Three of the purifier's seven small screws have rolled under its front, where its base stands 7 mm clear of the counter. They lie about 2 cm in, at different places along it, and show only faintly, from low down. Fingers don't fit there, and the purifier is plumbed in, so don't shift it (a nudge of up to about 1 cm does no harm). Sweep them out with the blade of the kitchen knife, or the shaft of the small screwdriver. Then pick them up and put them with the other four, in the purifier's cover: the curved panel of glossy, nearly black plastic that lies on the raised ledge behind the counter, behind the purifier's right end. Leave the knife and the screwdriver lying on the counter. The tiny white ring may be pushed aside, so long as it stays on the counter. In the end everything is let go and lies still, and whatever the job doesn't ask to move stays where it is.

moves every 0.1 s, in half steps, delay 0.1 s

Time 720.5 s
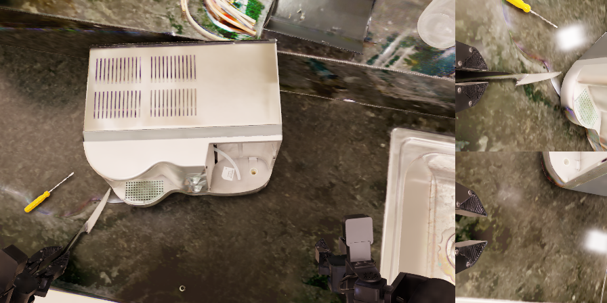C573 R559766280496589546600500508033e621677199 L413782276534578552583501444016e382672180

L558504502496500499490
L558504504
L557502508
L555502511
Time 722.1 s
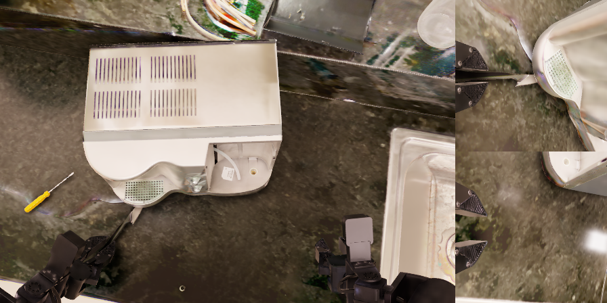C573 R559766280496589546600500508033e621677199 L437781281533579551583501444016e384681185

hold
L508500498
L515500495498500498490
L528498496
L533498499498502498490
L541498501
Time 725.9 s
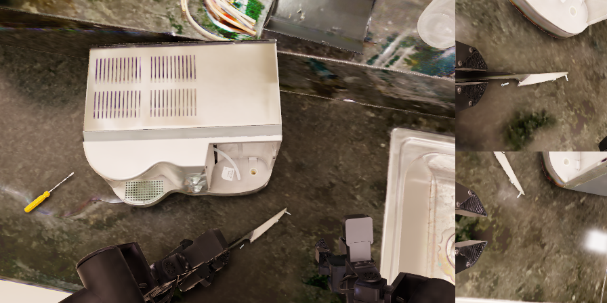C573 R559766280496589546600500508033e621677198 L501782277547584528551500414016e405709217

L518498480500508500490
L510498490
L503498497
hold
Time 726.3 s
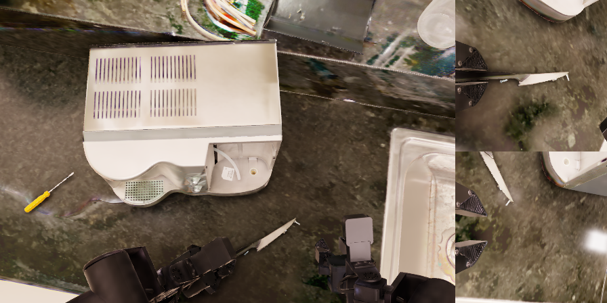C573 R559766280496589546600500508033e621677198 L504782273548584526547501412016e405710218

hold
L498486498
L494472499
L455474499
L418482499500496498490
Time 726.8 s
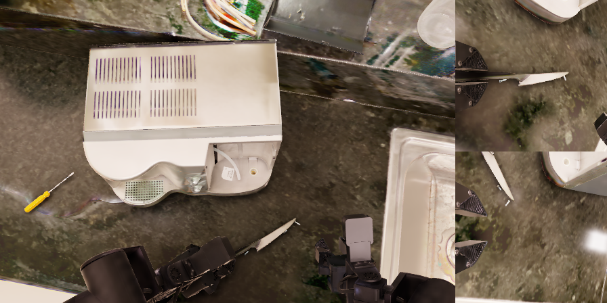C573 R559766280496589546600500508033e621677198 L502777273549583526546500411016e401706217

L379498497498494502490
L361506493498494502490
L351510491499496504490
L349512483497496505490
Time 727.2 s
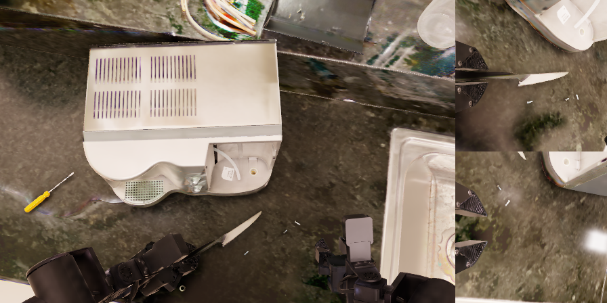C573 R559766280496589546600500508033e621677198 L481776275549582528550500413016e387694212

L361514483497496505490
L371518481495496505490
L400526481495498505490
L421534482495498505490
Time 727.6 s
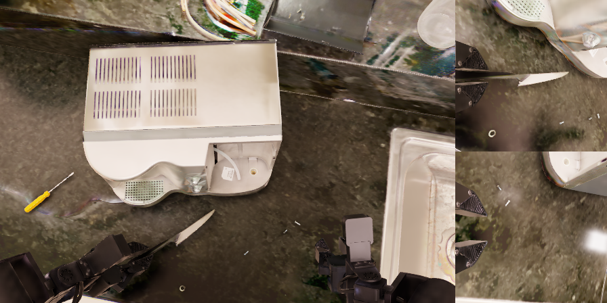C573 R559766280496589546600500508033e621677198 L457776274548583530552501415016e374675208

L452530488
L470524494
L487512497
L495506497
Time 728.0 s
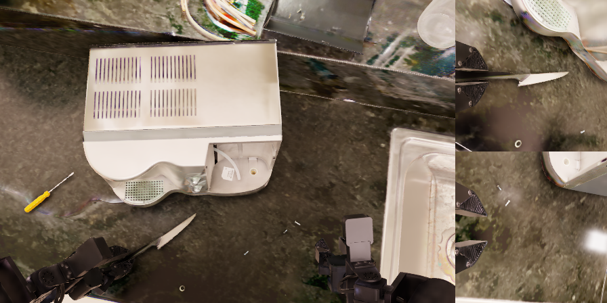C573 R559766280496589546600500508033e621677198 L448781273546584529553500415016e373672206

hold
hold
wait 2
R497502505497494497500 L498500498500500500520
R493504508493488495500 L498500500500500500520
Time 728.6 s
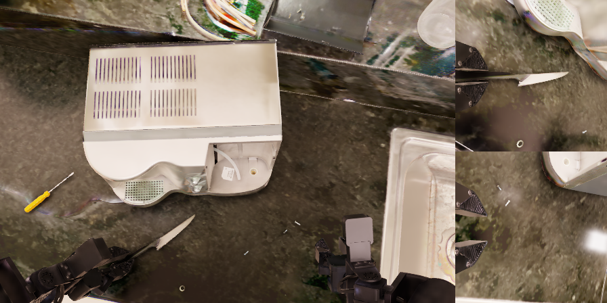C573 R559766280496589546600500509033e620678200 L448782273546584528553500415016e373672206

R482506520488472492500 L496490499500500500517
R475510528483460489500 L493478497500500500507
R470508539481456488500 L487452488
R466506544479452486500 L477434480
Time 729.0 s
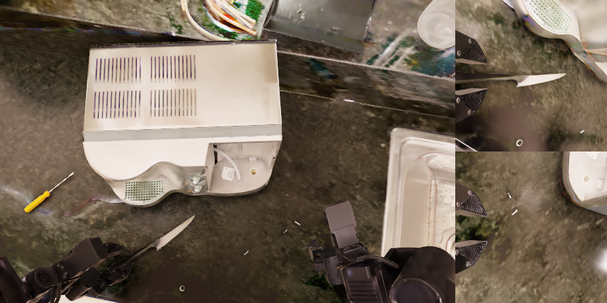C573 R555770282493594533595496531033e616682210 L446778273546584529553500415034e372669205

R465506546479450486495 L462432467
R467506546480450484495 L452436459
R470510543480450484495 L453450461
R470514539479452486500 L461460470
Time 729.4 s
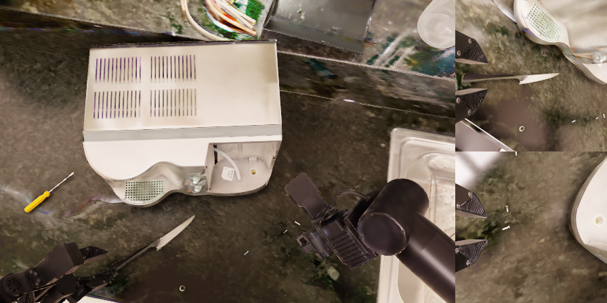C573 R547773289494599511574497568029e603683235 L438763267547584528552500415034e372657193

R480522531483462487500e447448597 L473474479
R489530523489468488500e453446578 L483482487
R504528518494480489500 L494492493
R506520509497490495500
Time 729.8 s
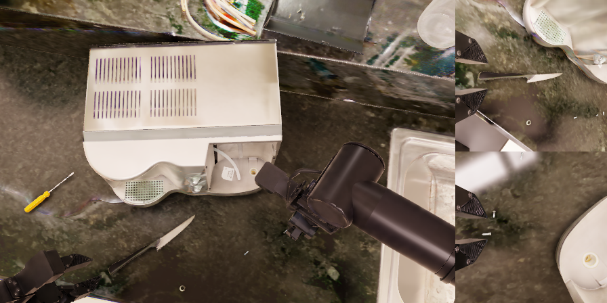C573 R543779292499600500556501583028e594677250 L434760264546584528553499415034e373652187

R505510505
R505502503
R501498504
R501498504
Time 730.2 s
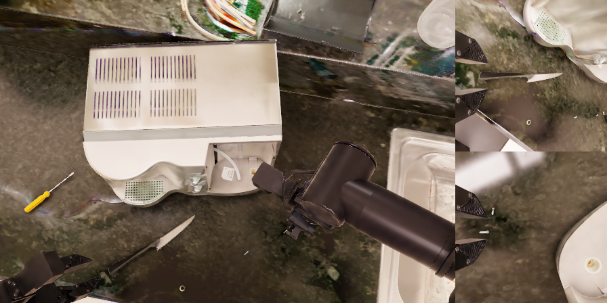C573 R543781293500600499555501583028e592676252 L435760264546584528553499415034e373652186

hold
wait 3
R500506500502500500494
R502512502502500500494
R500514498498500500495
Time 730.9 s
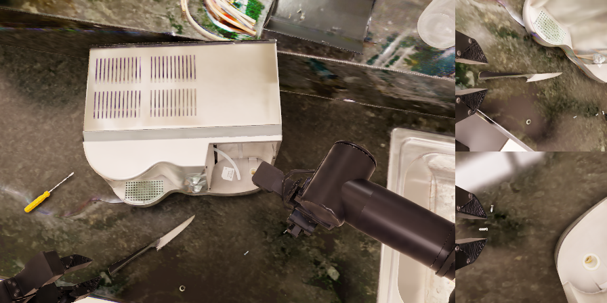C573 R543781294500600501555499583024e592675252 L435759264546584528553499415034e373652186

R501514496498500498493e494492509
R500514498500500500494e494490509
R502510502
R504506499
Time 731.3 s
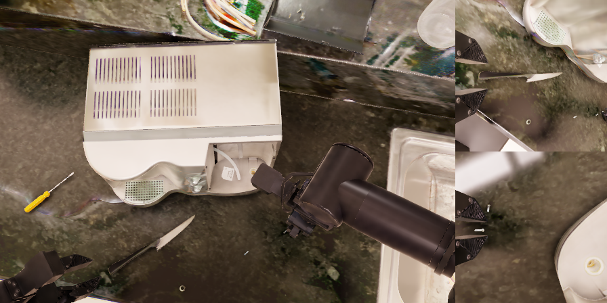C573 R544784294500600500555500583017e591675253 L435759264546584528553499415034e373652186

R502506498
R500506500
R500508498
R498508498
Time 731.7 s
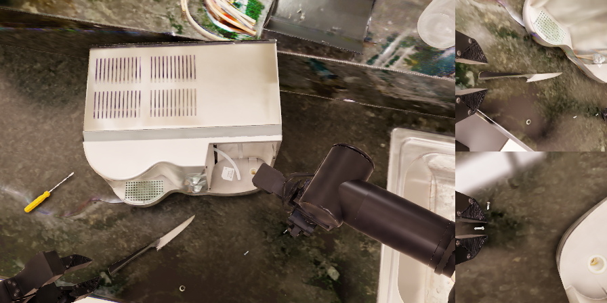C573 R544785294500600500555499583017e591674253 L435759264546584528553499415034e373652186

R499508496e495492507
R499508496e495490507
R500500500
hold
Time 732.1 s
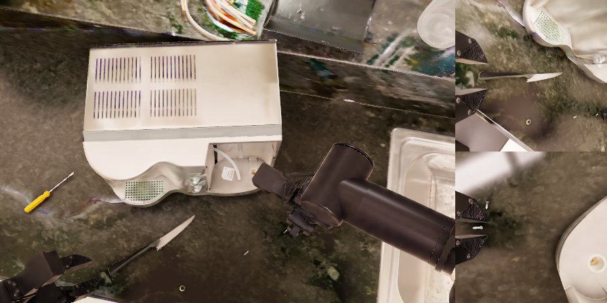C573 R544785294500600500555500583017e591673254 L435759264546584528553499415034e373652186

hold
hold
R500500500500500500483
R500500500500500500483
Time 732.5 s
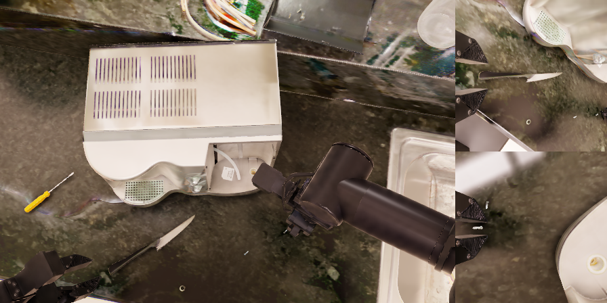C573 R543785294500600500555500583011e591673254 L435759264546584528553499415034e373652186

R502500502500500500490
hold
R502492502
R500486500
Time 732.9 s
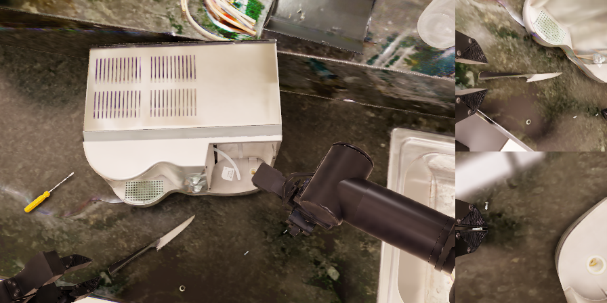C573 R544785294500600500555500583003e591673254 L435759264546584528553499415034e373652186

R504468501502504502498
R508452507505506503498
R511434512509510506498
R507424513514516509498
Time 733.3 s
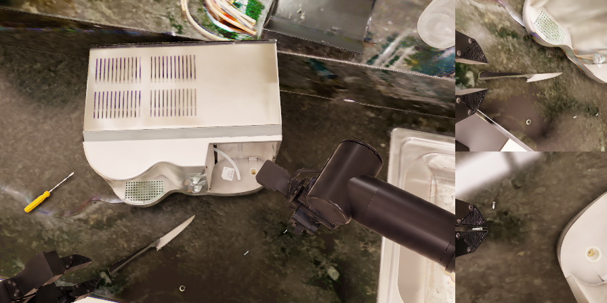C573 R545778295499600503558498582003e595671253 L435759264546584528553499415034e373652186

R508424510516516509498
R508432507514514509498e547472470
R505450503510510508498e535472480
R508462507507508505498
